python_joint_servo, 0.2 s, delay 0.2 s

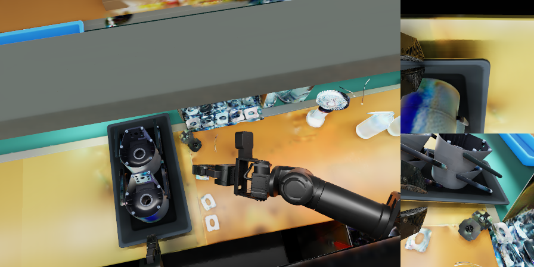R joints -14 -26 55 -91 -87 17 -23, 363 63 104, 40 60 -69, 3 -77 -64, 23. L joints 49 23 -19 -113 107 -28 14, 177 235 56, 61 2 -79, 79 3 61, 8. Camera 177 87 991, 32 -6 -95, -19 -98 0
right.servo_j([-0.248, -0.457, 0.967, -1.592, -1.526, 0.304, -0.409])
right.gripper.move(0.023)
left.servo_j([0.850, 0.405, -0.339, -1.973, 1.866, -0.488, 0.238])
left.gripper.move(0.008)

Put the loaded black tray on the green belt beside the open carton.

right.gripper.move(0.024)
left.servo_j([0.789, 0.403, -0.337, -1.962, 1.866, -0.483, 0.287])
left.gripper.move(0.000)
